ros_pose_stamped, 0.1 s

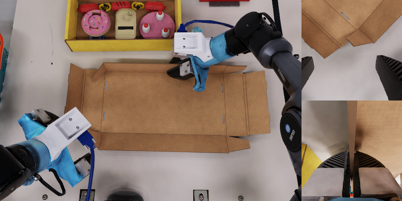R 395 -83 167, -2 62 -78, -100 2 4, 2. L 196 156 239, 29 -11 -95, -75 -65 -16, 95. Camera 122 -29 834, 27 1 -96, 0 -100 -1
right_pose: {position: {x: 0.3955, y: -0.0832, z: 0.1667}, orientation: {x: -0.656, y: 0.679, z: 0.243, w: 0.222}}
right_gripper: {position: 0.0025}
left_pose: {position: {x: 0.1963, y: 0.1564, z: 0.2391}, orientation: {x: -0.894, y: 0.419, z: -0.159, w: 0.012}}
left_gripper: {position: 0.0946}

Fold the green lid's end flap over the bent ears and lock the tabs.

right_pose: {position: {x: 0.3974, y: -0.0802, z: 0.1671}, orientation: {x: -0.665, y: 0.671, z: 0.238, w: 0.228}}
right_gripper: {position: 0.0000}
left_pose: {position: {x: 0.1967, y: 0.1565, z: 0.2404}, orientation: {x: -0.894, y: 0.419, z: -0.160, w: 0.013}}
left_gripper: {position: 0.0958}
